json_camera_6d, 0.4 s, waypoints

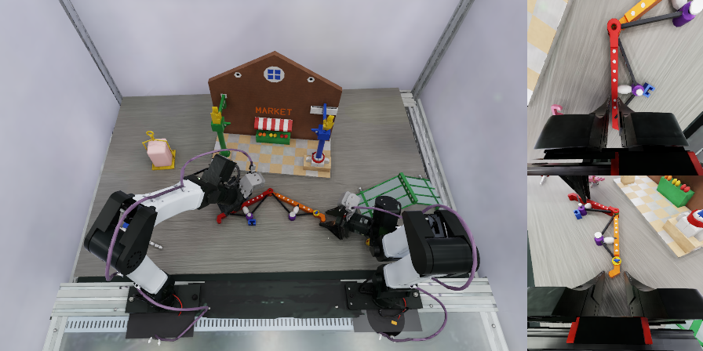R 192 133 1010, -83 -25 50, 49 -76 43, 38. L -82 98 1033, 49 20 85, 47 76 -45, 12. Camera 966, -2 -50 -87
{"right": {"position": [0.192, 0.133, 1.010], "rotation": [-0.274, -0.599, -0.752, 0.486, -0.761, 0.429], "gripper": 0.038}, "left": {"position": [-0.082, 0.098, 1.033], "rotation": [0.733, -0.621, -0.278, 0.474, 0.759, -0.447], "gripper": 0.012}}

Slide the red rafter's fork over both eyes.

{"right": {"position": [0.214, 0.119, 0.962], "rotation": [-0.318, -0.633, -0.706, 0.513, -0.741, 0.433], "gripper": 0.048}, "left": {"position": [-0.082, 0.098, 1.033], "rotation": [0.733, -0.621, -0.278, 0.473, 0.759, -0.446], "gripper": 0.000}}
